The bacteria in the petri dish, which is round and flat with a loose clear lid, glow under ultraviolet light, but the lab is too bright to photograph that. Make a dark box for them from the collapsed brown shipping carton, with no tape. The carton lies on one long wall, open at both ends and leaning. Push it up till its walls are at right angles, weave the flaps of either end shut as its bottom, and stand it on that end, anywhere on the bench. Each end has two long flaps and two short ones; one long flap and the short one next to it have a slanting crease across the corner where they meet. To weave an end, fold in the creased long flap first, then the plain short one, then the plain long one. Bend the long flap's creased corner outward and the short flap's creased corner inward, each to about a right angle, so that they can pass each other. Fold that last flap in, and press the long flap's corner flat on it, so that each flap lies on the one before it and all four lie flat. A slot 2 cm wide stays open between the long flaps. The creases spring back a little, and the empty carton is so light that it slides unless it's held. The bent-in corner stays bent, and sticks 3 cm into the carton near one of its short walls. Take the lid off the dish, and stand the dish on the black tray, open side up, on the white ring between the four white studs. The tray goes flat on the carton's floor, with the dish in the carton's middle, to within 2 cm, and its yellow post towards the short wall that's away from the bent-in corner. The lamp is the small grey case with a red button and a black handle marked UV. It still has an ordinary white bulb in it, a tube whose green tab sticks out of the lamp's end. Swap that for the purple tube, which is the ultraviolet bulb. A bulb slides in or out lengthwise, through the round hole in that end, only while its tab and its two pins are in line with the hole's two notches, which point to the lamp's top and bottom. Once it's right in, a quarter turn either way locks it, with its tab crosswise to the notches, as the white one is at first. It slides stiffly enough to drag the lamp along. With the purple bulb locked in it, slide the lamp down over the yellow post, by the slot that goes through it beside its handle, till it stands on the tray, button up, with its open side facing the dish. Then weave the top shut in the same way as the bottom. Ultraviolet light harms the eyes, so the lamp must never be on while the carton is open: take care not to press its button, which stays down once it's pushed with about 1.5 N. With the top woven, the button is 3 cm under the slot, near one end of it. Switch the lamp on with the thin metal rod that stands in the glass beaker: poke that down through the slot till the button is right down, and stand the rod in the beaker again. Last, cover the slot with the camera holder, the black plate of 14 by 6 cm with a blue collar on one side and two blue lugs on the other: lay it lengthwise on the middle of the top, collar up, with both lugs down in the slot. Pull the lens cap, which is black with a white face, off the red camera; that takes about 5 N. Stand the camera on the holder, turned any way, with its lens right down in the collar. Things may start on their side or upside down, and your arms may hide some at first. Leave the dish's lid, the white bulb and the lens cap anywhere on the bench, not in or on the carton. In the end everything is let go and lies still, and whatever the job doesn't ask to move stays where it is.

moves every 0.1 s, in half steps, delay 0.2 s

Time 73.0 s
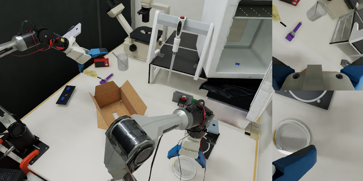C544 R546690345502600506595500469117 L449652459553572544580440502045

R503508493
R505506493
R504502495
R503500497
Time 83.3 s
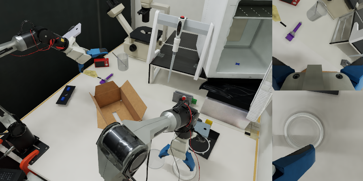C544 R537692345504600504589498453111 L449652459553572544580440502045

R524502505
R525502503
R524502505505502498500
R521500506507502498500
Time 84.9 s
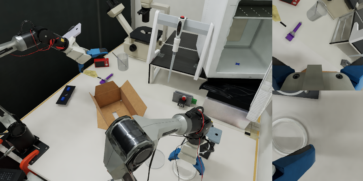C544 R546695343505600507587499451111 L449652459553572544580440502045

hold
hold
R500516500
R500528500
R498536499
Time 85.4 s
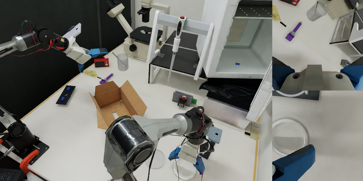C544 R546694344505600508587499451111 L449652459553572544580440502045

R495530496
R493526495
R493522495
R493524495
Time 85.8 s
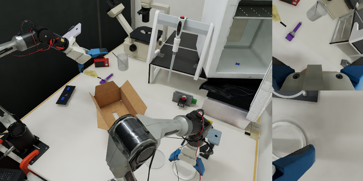C544 R547698344506600508587499451111 L449652459553572544580440502045

R493524495
R493524495
R493524495
R493520495
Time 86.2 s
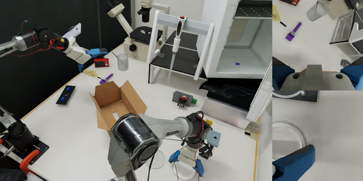C544 R547701344506599508587499451111 L449652459553572544580440502045

R493514495497500501492
R493510495497500501492
R491508495
R491506495
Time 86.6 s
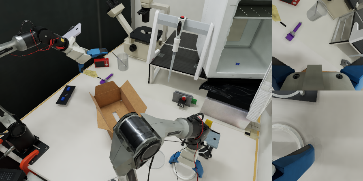C544 R547703345506599508587499451106 L449652459553572544580440502045

R492506493
R493504495
R495504496499500502491
R497502497499500502491
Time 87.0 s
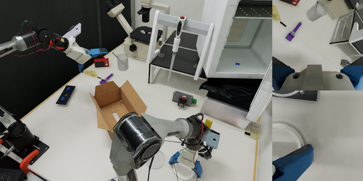C544 R546704344505600508587499451104 L449652459553572544580440502045

R499502497500500500495
hold
hold
hold
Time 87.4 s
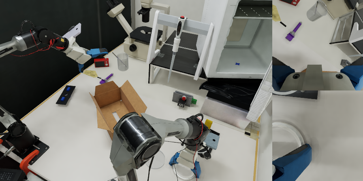C544 R546704344505600508587500451095 L449652459553572544580440502045

R500498500500500500491
R500498500500500500491
R502500501500500500495
R504500500
R504500500
R504500500
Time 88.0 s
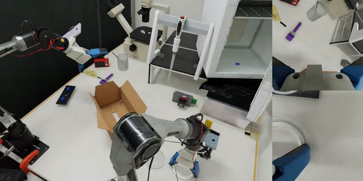C544 R545704344504600508587501450088 L449652459553572544580440502045

R504500500501500498488
R504500500501500498488
R504500500501500498489
R504500500498498499489
R504500500500498500489
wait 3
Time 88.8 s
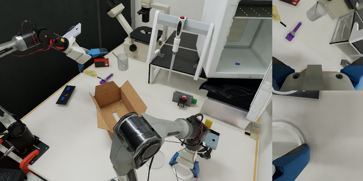C544 R545704344504600508587500450088 L449652459553572544580440502045

hold
hold
hold
hold
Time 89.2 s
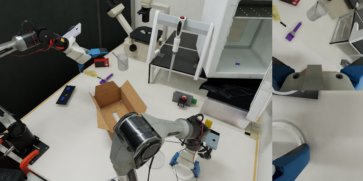C544 R546704344504600508587500451088 L449652459553572544580440502045

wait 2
R498470499
R498440499
R513436522500506500490
R524444544500510500490
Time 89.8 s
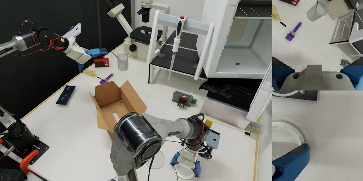C544 R547703344505600508587500451088 L449652459553572544580440502045

R523462545500512500490
R528480556500514500490
R529492558499516504490
R534494562499516504490
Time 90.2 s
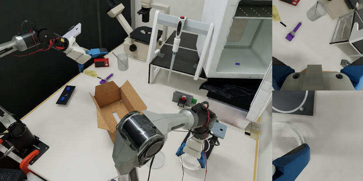C544 R553695351507599509585499448088 L449652459553572544580440502045

R534494562499516502490
R531492559499514502490
R525492552499514502490
R518492541499512502490
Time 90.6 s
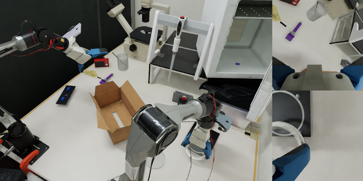C544 R560695361508599508581499441088 L449652459553572544580440502045

R507492526499508502490
R503496520499506502490
R502500518499506502490
R502502518499506502490
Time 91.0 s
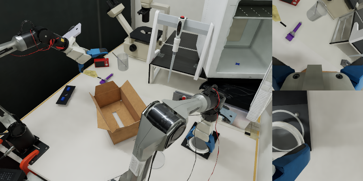C544 R565696368508599508578499437088 L449652459553572544580440502045

R501500515
R499498515
R499498515499504502490
R499498515
